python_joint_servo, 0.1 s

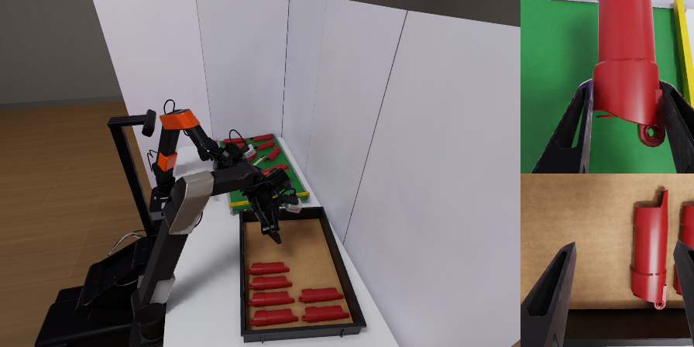R joints 16 114 -110 62 -10 24, 396 -243 132, 37 -8 -92, -17 -99 2, 57. L joints -46 113 -67 -18 44 -24, 421 77 129, 91 3 -42, 6 -100 5, 40. Camera 220 -787 781, 17 79 -59, 98 -22 0
right.servo_j([0.284, 1.994, -1.912, 1.089, -0.175, 0.427])
right.gripper.move(0.057)
left.servo_j([-0.810, 1.970, -1.165, -0.316, 0.761, -0.421])
left.gripper.move(0.040)

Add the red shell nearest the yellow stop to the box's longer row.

right.servo_j([0.397, 1.957, -1.978, 1.093, -0.279, 0.517])
left.servo_j([-0.957, 2.060, -1.174, -0.507, 0.842, -0.346])
left.gripper.move(0.000)
